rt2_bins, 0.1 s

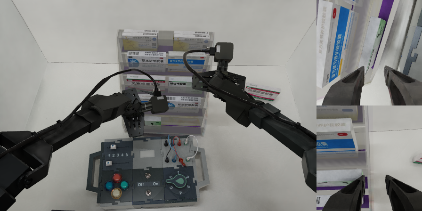R 473 -156 236, 69 -3 -73, -4 -100 1, 29. L 371 89 147, 28 -12 -95, -95 -19 -26, 27. Camera 14 7 862, 49 2 -87, 3 -100 0

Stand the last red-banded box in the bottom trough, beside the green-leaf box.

0 126 124 130 131 131 118 73 131 130 132 126 129 137 156
